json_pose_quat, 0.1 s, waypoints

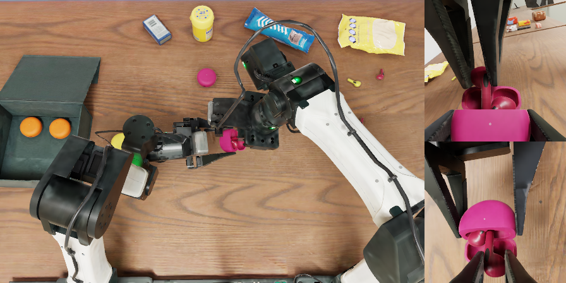R 304 -35 168, 5 33 -94, 100 -2 4, 16. L 299 -8 137, 10 -100 -2, -97 -9 -22, 49. Camera 31 31 906, 33 -1 -94, -1 -100 1
{"right": {"position": [0.304, -0.035, 0.168], "rotation": [0.102, -0.703, -0.691, -0.133], "gripper": 0.016}, "left": {"position": [0.299, -0.008, 0.137], "rotation": [0.412, 0.473, -0.534, 0.568], "gripper": 0.049}}

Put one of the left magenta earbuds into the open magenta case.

{"right": {"position": [0.303, -0.034, 0.167], "rotation": [0.099, -0.707, -0.687, -0.134], "gripper": 0.011}, "left": {"position": [0.298, -0.008, 0.137], "rotation": [0.410, 0.471, -0.533, 0.570], "gripper": 0.042}}
